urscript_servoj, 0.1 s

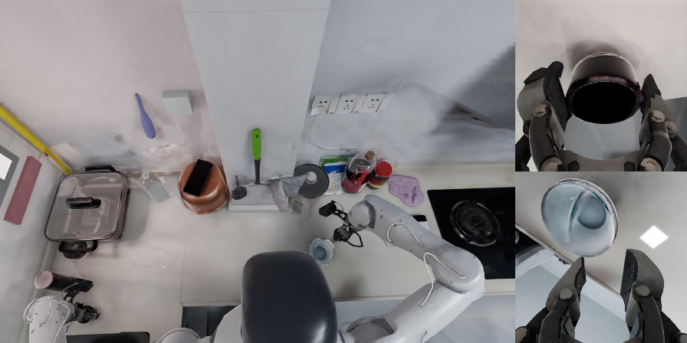R joints 42 -37 -59 -98 31 -9 59, 361 -283 137, -15 26 -95, 51 -81 -30, 36. L joints 151 -11 -119 -59 22 -45 -34, 129 723 30, 2 -1 -100, -21 -98 1, 69. Camera 76 33 1307, 46 -1 -89, -4 -100 -1
servoj([0.7354, -0.6437, -1.0369, -1.7157, 0.5326, -0.1589, 1.0289]) # right
rq_move(179) # right
servoj([2.6329, -0.1836, -2.0707, -1.0358, 0.3896, -0.7927, -0.5935]) # left
rq_move(109) # left

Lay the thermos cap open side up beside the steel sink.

servoj([0.7320, -0.6513, -1.0400, -1.7077, 0.5361, -0.1432, 1.0331]) # right
servoj([2.6414, -0.1673, -2.0449, -1.0364, 0.3831, -0.7653, -0.5844]) # left
rq_move(195) # left
